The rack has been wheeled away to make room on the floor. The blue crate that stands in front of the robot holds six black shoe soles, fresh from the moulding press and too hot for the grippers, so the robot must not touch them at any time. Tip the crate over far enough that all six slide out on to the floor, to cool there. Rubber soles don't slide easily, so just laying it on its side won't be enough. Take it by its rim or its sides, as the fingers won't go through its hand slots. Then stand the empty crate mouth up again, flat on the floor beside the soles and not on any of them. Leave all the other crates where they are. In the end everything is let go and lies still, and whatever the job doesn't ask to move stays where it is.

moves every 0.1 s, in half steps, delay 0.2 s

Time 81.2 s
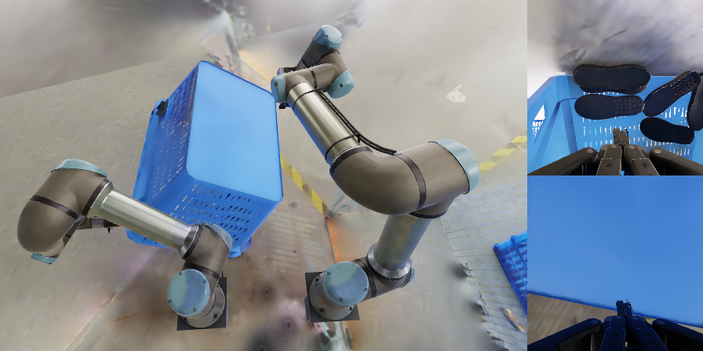C559 R517697445462592509478482596001 L368803382589539525477492597001

R598498518510490499500 L482544500
R571500515506494499500 L488530501
R549500510504496500500 L492522501
R522502505 L496508501
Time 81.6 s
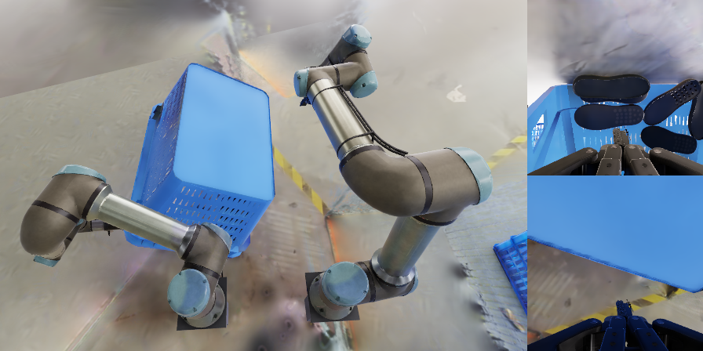C559 R535697448461591512472475593001 L364811382589539525477492597001

R512502503 L498504500
R502504502
R502504502
hold
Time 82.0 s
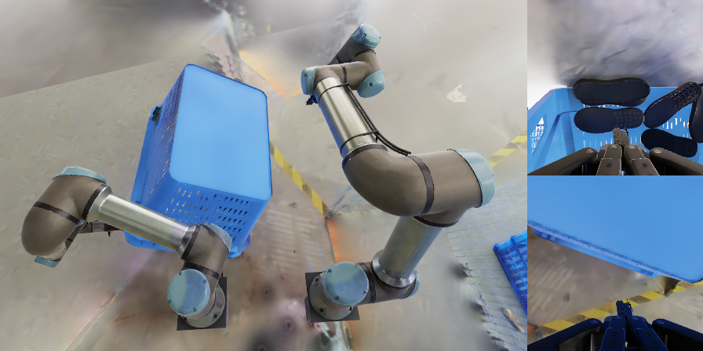C559 R539697449461591513471474592001 L364813382589539525477492597001

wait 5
L502498502
L506498503
L508498503
L508500503
L508500503
L509500505
